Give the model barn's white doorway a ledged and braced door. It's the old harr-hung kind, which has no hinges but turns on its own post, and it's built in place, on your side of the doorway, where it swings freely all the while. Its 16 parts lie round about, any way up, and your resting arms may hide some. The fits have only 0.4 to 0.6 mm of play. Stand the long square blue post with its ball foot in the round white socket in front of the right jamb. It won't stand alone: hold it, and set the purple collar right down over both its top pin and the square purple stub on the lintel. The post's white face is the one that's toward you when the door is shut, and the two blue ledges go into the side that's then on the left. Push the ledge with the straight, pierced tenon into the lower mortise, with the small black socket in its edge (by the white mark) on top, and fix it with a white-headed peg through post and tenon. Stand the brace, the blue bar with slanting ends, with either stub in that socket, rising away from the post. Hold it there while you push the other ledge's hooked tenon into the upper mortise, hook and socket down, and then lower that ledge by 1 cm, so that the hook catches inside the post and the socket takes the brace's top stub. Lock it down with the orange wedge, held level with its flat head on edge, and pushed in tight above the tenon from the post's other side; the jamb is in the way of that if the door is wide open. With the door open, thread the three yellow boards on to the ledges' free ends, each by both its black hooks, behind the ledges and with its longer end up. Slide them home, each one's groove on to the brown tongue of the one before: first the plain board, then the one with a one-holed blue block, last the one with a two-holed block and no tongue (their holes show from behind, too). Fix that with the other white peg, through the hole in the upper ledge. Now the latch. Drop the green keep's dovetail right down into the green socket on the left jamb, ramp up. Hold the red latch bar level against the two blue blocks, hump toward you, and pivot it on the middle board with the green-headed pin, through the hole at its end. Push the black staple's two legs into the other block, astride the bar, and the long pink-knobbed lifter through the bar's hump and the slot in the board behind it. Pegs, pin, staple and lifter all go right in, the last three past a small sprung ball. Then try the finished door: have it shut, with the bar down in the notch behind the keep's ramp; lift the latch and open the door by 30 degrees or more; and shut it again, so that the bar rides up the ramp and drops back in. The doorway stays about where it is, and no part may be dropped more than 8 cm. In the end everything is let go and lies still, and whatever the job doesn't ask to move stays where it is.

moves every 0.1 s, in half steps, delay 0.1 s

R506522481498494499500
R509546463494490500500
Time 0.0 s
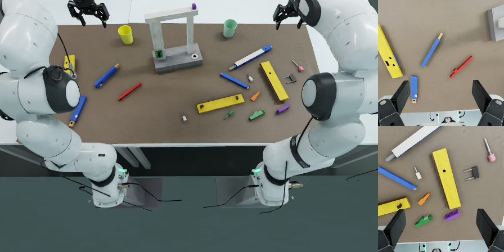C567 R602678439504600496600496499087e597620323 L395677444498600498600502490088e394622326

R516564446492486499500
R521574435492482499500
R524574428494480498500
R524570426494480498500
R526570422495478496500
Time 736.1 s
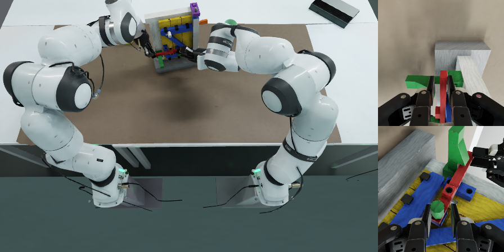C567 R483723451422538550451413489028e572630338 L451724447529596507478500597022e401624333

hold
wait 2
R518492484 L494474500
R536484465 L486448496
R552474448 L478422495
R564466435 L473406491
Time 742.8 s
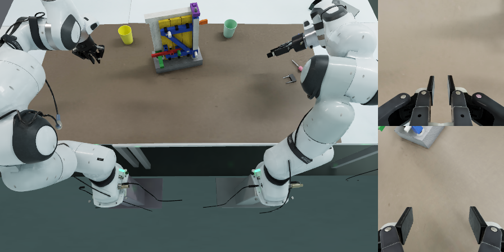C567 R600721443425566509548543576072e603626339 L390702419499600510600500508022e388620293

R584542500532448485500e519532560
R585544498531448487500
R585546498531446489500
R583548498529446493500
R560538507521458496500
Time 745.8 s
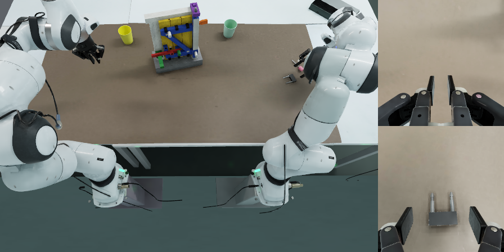C567 R641743433438577484475501597072e615640358 L390702419499600510600500508022e388620293

R500496500
R498492499
R496492498
R494494500
R494494498
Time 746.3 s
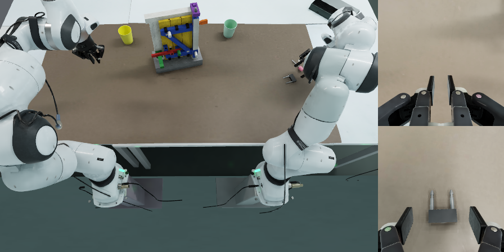C567 R642743433438577483475501597072e616641359 L390702419499600510600500507022e388620293

R494496498
R494496498
R494496498
R494518500
R494536500
R494550500
R497558501
R502560505
R503556508e517516511
R504550510e518514508
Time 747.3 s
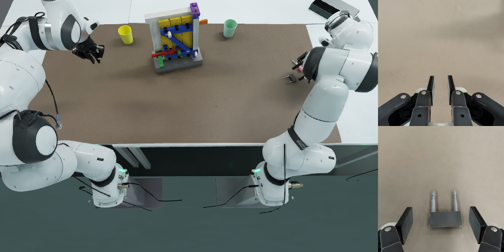C567 R640749432438576482475502597072e616642360 L390702419499600510600500507022e388620293

R504544510
R508540506
R509540504
R509540504
R507536503
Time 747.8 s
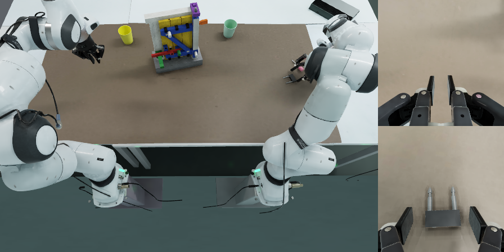C567 R640752432437576483475501597072e618643360 L390702419499600510600500507022e388620293

R507532503e511508505
R507528503
R510524502
R512522498
R512522498
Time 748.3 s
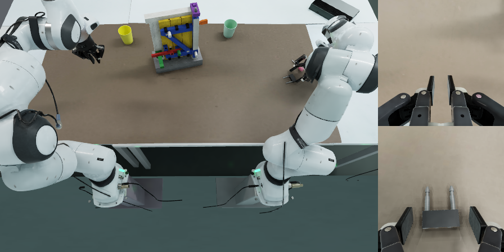C567 R640754433436576484476500597072e619643360 L390702419499600510600500507022e388620293

R507520499
R505516498
R503510499
R503504499
hold
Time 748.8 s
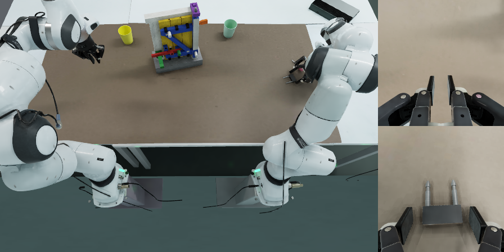C567 R640757433438577484476501597072e619644361 L390702419499600510600500507022e388620293

R502496501
R502496501
R501496503
R501496503
R501496503
R501496503
R501496503
R499496502
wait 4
R498498499500500500460
R498498499500500500460
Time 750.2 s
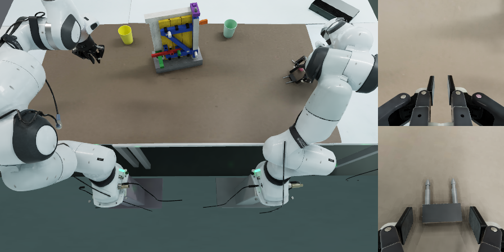C567 R641757433438577484476500597070e619644361 L390702419499600510600500507022e388620293

R498498499500500500460
R499498497500500500460
R499498497500500500460
R499498497500500500460
R499498497500500500460
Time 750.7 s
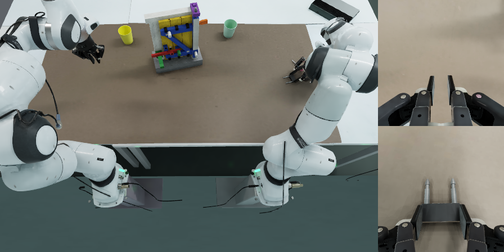C567 R641757433438577484476500597049e619643360 L390702419499600510600500507022e388620293

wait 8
R499472497
R499442497
R494416498499502502490
R492398499497504501490
R466412499489512506490
R440434499481518509490
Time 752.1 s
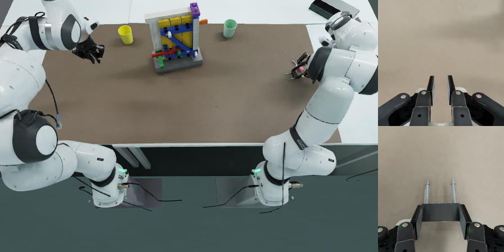C567 R639743432437576484475500597049e618640357 L390702419499600510600500507022e388620293

R418456499474522511490
R431482504479518509490
R422486506480520511490
R413482507479524515490
R400474506477528519490
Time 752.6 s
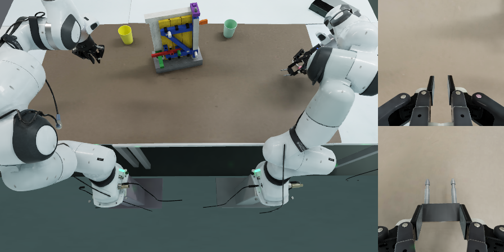C567 R629738431433571479482511598049e616637354 L390702419499600510600500507022e388620293

R422476506483524515490
R419474507483524515490
R413470507480526516490
R400466506477530519490
R419474507483524515490e492486482
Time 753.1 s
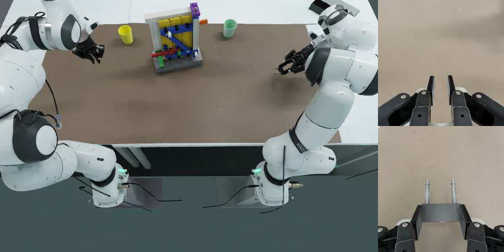C567 R615734430426563479491522597049e613635353 L390702419499600510600500507022e388620293

R417476507481524514490
R413476507480526516490
R403474510477530519490
R426480511483526515490
R424482510481526514490
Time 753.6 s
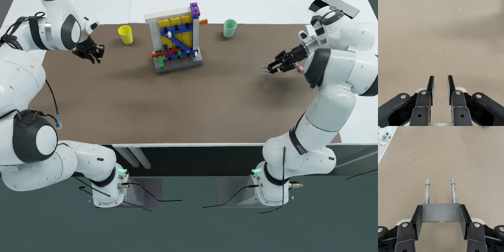C567 R598731428418554479499535594049e610633350 L390702419499600510600500507022e388620293

R417484511479528515490
R401484513476532516490
R423488513482526512490
R421492513482526512490
R416490515479528513490
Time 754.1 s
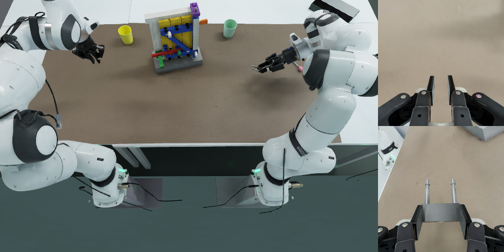C567 R584729427413545481505547588049e608631348 L390702419499600510600500507022e388620293

R405490515477532514490
R427492515483526510490
R423492513482526512490
R418488516479528513490
R406488517477532514490
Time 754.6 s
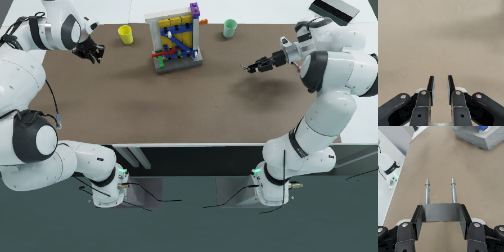C567 R570728426408536485510557581049e605630346 L390702419499600510600500507022e388620293

R428492518480526511490
R425492514480526511490
R421488517478530512490
R410486519475532513490
R430490517480526511490
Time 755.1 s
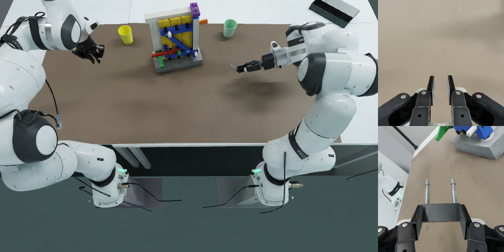C567 R554728426404528492514568572049e602628344 L390702419499600510600500507022e388620293

R427490513478526510490
R423488518478528512490
R412486518472532514490
R432490517478526510490
R429490514478526510490
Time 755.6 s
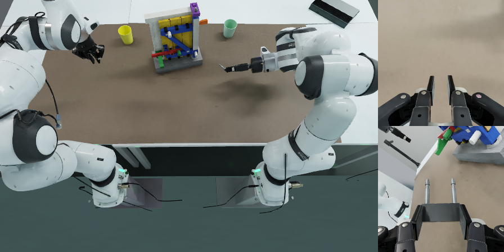C567 R541727425402521498515577562049e599627343 L390702419499600510600500507022e388620293

R425488519476528512490
R414486519472530514490
R434488518478526510490
R433490515478526510490
R430488518476528512490
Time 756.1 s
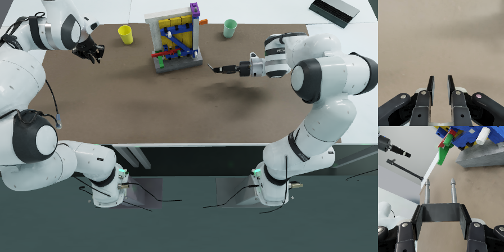C567 R525727424401514507516585550049e595626341 L390702419499600510600500507022e388620293

R418486520472530514490
R437488517478524510490
R433490515478524512490
R429488520475526513490
R418486520472530514490
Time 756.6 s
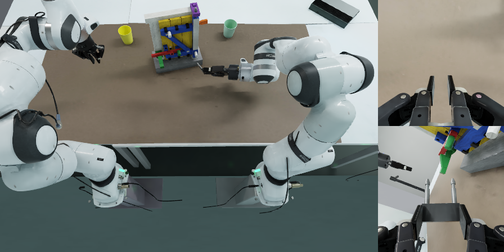C567 R511725424402508516514592538049e591626340 L390702419499600510600500507022e388620293

R438490518476524510490
R433490515476524512490
R431488521473526513490
R420488521472528516490
R438492518476522512490
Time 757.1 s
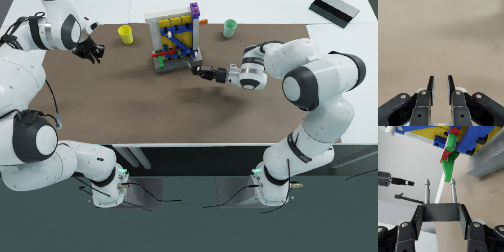C567 R498724423403505526511596526049e588626339 L390702419499600510600500507022e388620293

R434494518475522513490
R430496523472526514490
R418496526469528517490
R432500524475522513490
R432502539478520512490
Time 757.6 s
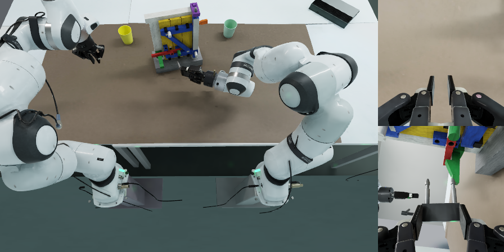C567 R485723421406502535506599512049e583626337 L390702419499600510600500507022e388620293

R439504559480520511490
R440506571479520513490
R446510567480516511490
R457514567484514508490
R470514568486512507490
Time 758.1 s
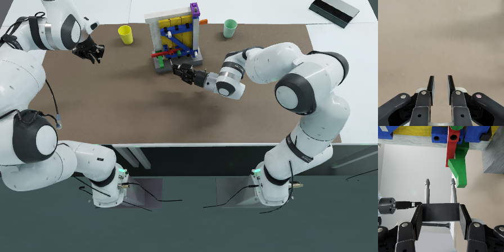C567 R475722424409500541503600505049e580628339 L390702419499600510600500507022e388620293

R476512568489512506490
R480510563489510506490
R483510562491510505490
R484510558491510505490
R486510559491510505490
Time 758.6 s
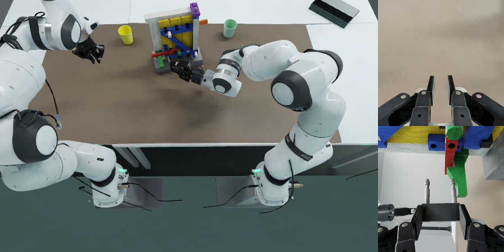C567 R473722428409500542502600504049e579629342 L390702419499600510600500507022e388620293

R487512557491508505490
R489512552491508505490
R492512546491508505490
R492512540492508503490
R493512538492508503490
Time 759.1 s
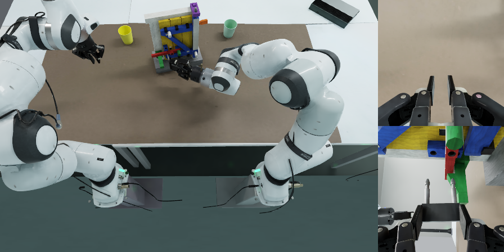C567 R472722431409500542501600503049e578631344 L390702419499600510600500508022e388620293

R494510536492508503490
R494510536492506503490
R493508534492506503490
R494508524494506504490
R495506513
